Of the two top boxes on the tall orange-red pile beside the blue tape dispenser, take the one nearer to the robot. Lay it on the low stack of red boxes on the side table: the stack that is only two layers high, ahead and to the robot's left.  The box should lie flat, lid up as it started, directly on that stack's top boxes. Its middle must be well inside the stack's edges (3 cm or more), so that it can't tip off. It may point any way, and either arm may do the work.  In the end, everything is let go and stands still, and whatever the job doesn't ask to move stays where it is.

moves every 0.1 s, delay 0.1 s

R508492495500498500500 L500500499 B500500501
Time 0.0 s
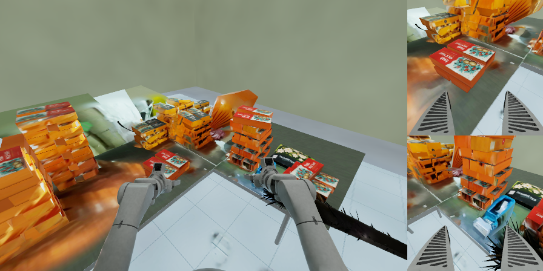C531 R569658413502562579600496500119e558604264 L451664406498566575600501501119e442604260 E500530

R515483490499496500500 L499500497
R529473482498494500500 L498499494
R537467477497492500500 L497499491
R546462473497490499500 L496499487
R548459470497489498500 L495499485
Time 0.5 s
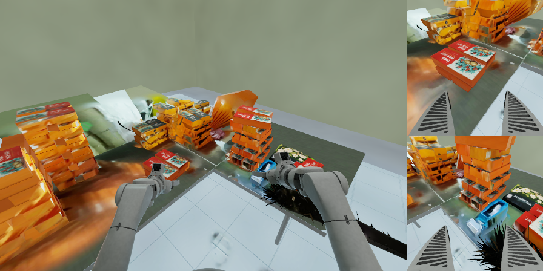C531 R579646406493563577599498511119e572604263 L450663404498565576600501501119e441605258 E500530

R551459469497490498500 L494499482
R550461468497490498500 L494498481
R551462468497489498500 L494498479
R551464467496489498500 L493498478
R553465468497489498500 L493499478
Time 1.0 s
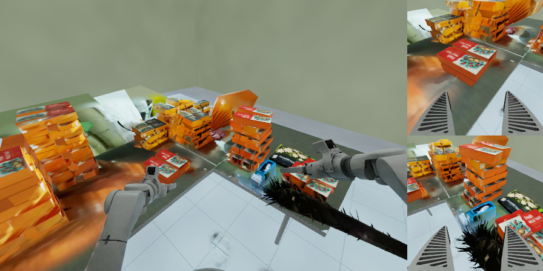C531 R603625392479567571595499530119e603595259 L447661396498565576600501501119e440606251 E500530

R552466468497489498500 L493498478
R552468467496489498500 L494498479
R552469467496489499500 L494498479
R553470467497489499500 L495499481
R553470466497489499500e529449490 L495499482
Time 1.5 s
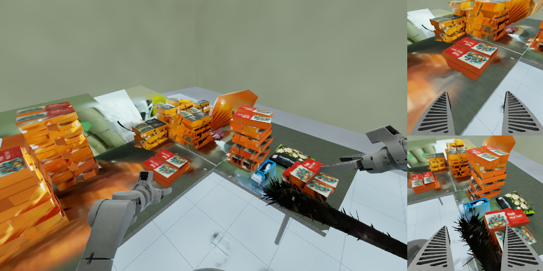C531 R628607376466570563588500548119e625575253 L443659387498565576600502501119e438606242 E500530

R548474471498493498500e523455491 L496500485
R543479474498497497500 L497500488
R528487480 L499501491
R521491487 L500501494
R509496493e505485495 L501501496
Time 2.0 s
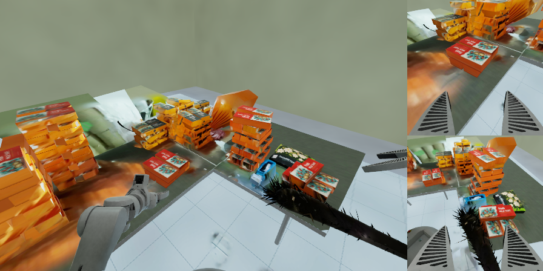C531 R648596365462572558584500555119e634559250 L442658382498565576600502501119e437605237 E500530

R503500496 L501501498
R501502499 L501501498
L501501498
L501501499
hold
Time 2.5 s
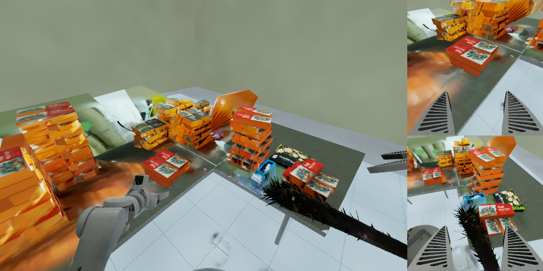C531 R650595363462572558584500555119e635556250 L442658381498566575600501501119e437605236 E500530

B504498506
B508496512
B512495516
B516493519
B518492520
B518491520
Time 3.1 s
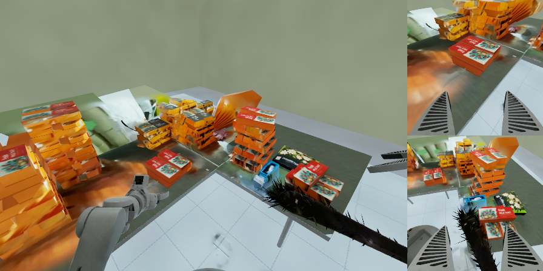C531 R650595364462572558584500555119e635556249 L442658381498566575600501501119e437605236 E500530

B519491520
B518491520
B518491519
B518491520
B518490520
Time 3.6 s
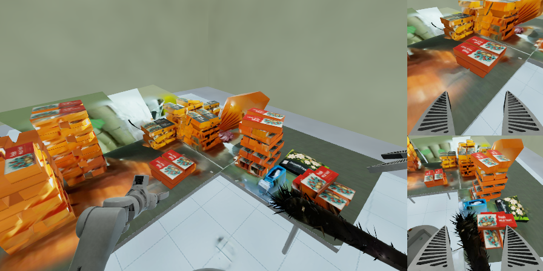C531 R650595364462572558584500555119e635556249 L442658381498566575600501501119e437605236 E500530

B519490520
B519490520
B519491520
B519491519
B518491519
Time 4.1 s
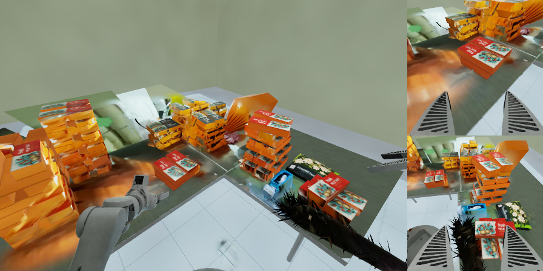C531 R650595364462572558584500555119e635556249 L442658381498566575600501501119e437605236 E500530

B518491519
B518490520
B518490520
B518490520
B519490520
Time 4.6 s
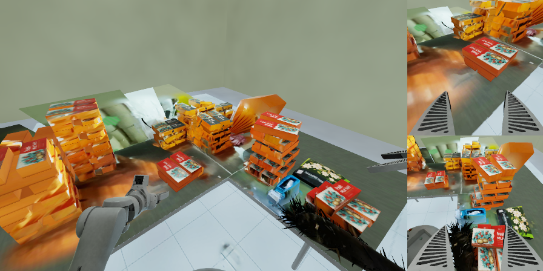C531 R650595364462572558584500555119e635556249 L442658381498566575600501501119e437605236 E500530

B519491520
B519491520
B518491520
B518491520
B518490519
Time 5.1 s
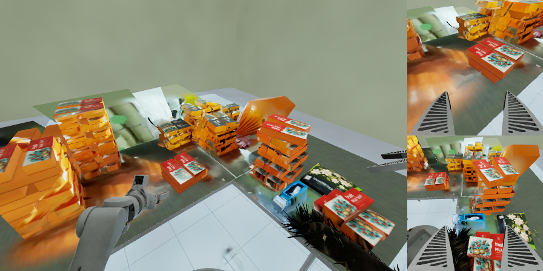C531 R650595364462572558584500555119e635556249 L442658381498566575600501501119e437605236 E500530

B518490520
B518490520
B518490520
B518491520
B518491520
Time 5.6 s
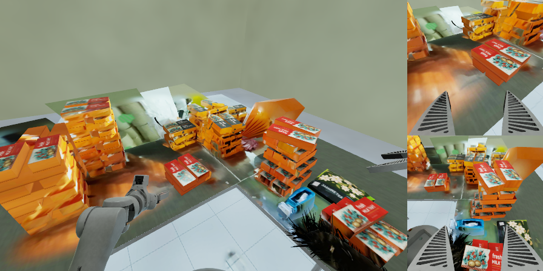C531 R650595364462572558584500555119e635556249 L442658381498566575600501501119e437605236 E500530

B518491520
B518490520
B518490520
B518490519
B518490519
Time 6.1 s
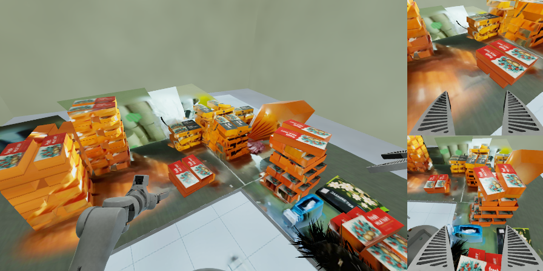C531 R650595364462572558584500555119e635556249 L442658381498566575600501501119e437605236 E500530

B518491519
B518491520
B518491520
B518490520
B518490520
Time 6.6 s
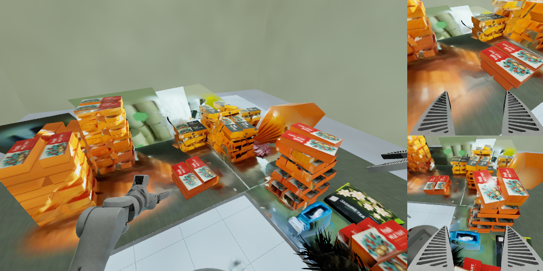C531 R650595364462572558584500555119e635556249 L442658381498566575600501501119e437605236 E500530

B518490520
B518490520
B518490520
B518490520
B518490519
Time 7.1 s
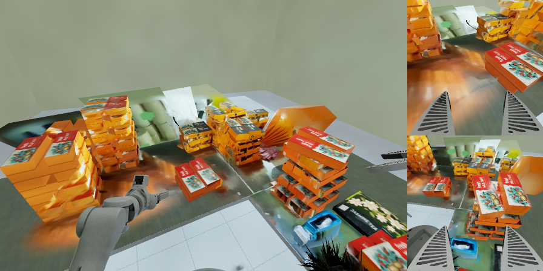C531 R650595364462572558584500555119e635556249 L442658381498566575600501501119e437605236 E500530

B518490519
B518491519
B518491520
B518491520
B518491520
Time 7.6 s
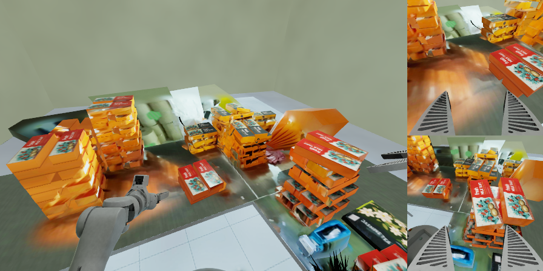C531 R650595364462572558584500555119e635556249 L442658381498566575600501501119e437605236 E500530

B518491520
B518491520
B518491520
B519491520
B519492520
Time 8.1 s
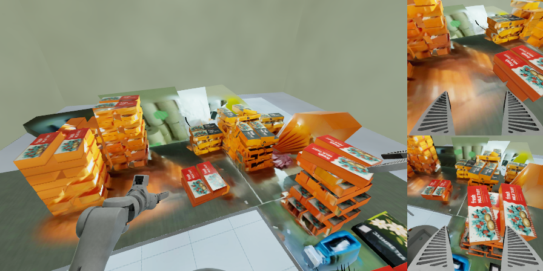C531 R650595364462572558584500555119e635556249 L442658381498566575600501501119e437605236 E500530

B519492520
B519492520
B519493520
B519493520
B519493519
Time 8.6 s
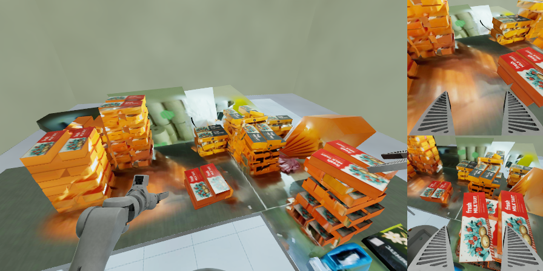C531 R650595364462572558584500555119e635556249 L442658381498566575600501501119e437605236 E500530

B519493519
B515494514
B511496508
B507498504
hold
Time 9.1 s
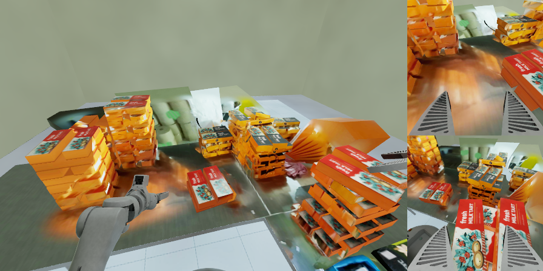C531 R650595364462572558584500555119e635556249 L442658381498566575600501501119e437605236 E500530

hold
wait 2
R490511503
R481523506
R481524503
R486522504499500502500e500502495
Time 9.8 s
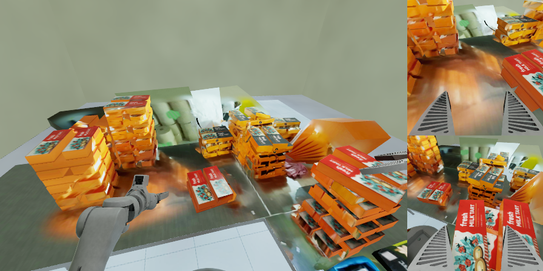C531 R646599365463572558583499555119e634558248 L442658381498566575600501501119e437605236 E500530

R489523507e500499498
R493523506
R494517505
R495511506
R496508505
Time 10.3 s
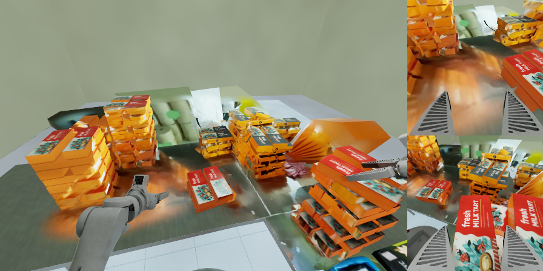C531 R641610368462572557584501555119e634560247 L442658381498566575600501501119e437605236 E500530

R497506505
R498505504
R498504504
R498504504
R498504503
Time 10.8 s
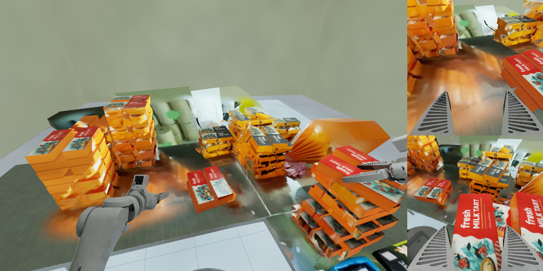C531 R640613369462572557584501555119e633561247 L442658381498566575600501501119e437605236 E500530

R498503503
R498503503
R498501502
hold
hold
